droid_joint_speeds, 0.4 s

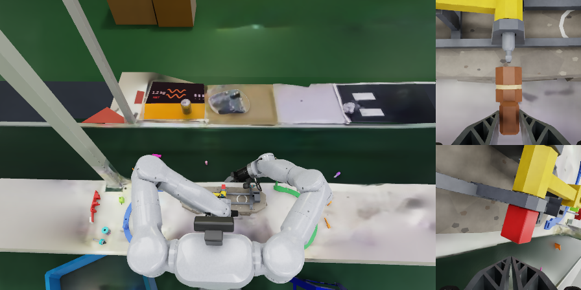R joints -4 -56 -41 -71 -51 -36 -34, 422 -30 95, -9 80 -59, -25 56 79, 0. L joints 0 -75 28 -125 -158 -26 72, 241 -15 107, 26 0 -97, 0 -100 0, 16. Camera -124 -32 1317, 53 4 -85, 3 -100 -2

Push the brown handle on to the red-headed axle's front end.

[-0.02, -0.02, 0.01, 0.00, 0.02, 0.02, 0.03, 1.00, 0.00, 0.00, 0.00, 0.02, 0.00, 0.02, 0.00, 1.00]
